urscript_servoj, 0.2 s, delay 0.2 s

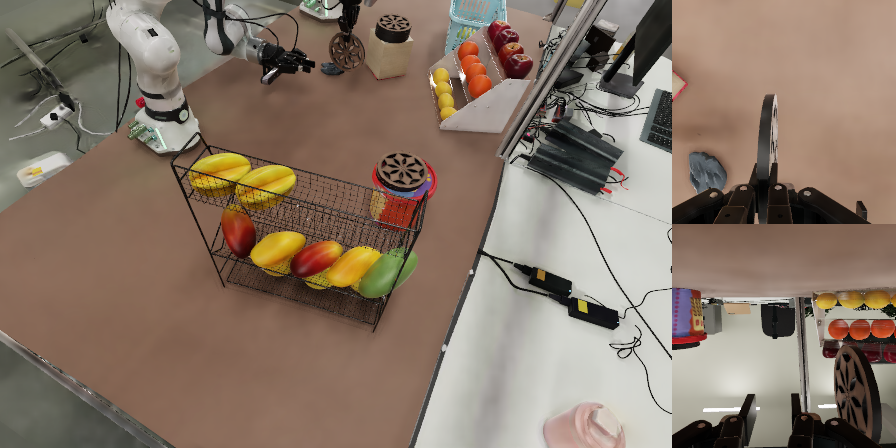R joints 68 28 22 -142 -97 80 -12, 261 -125 155, 100 7 1, -7 100 -1, 32. L joints -36 22 -26 -99 12 119 -69, 348 -18 238, 2 0 -100, 7 -100 0, 10. Camera 855 -1143 871, -23 54 -81, 88 47 6
servoj([1.1941, 0.4964, 0.3886, -2.4804, -1.6885, 1.3949, -0.2147]) # right
rq_move(160) # right
servoj([-0.6367, 0.3836, -0.4455, -1.7332, 0.2093, 2.0830, -1.2121]) # left
rq_move(225) # left

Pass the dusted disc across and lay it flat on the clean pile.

servoj([1.0346, 0.2513, 0.3572, -2.6188, -1.6981, 1.6725, -0.2346]) # right
rq_move(159) # right
servoj([-0.6041, 0.2439, -0.4573, -1.8460, 0.1781, 2.0167, -1.1561]) # left
rq_move(255) # left
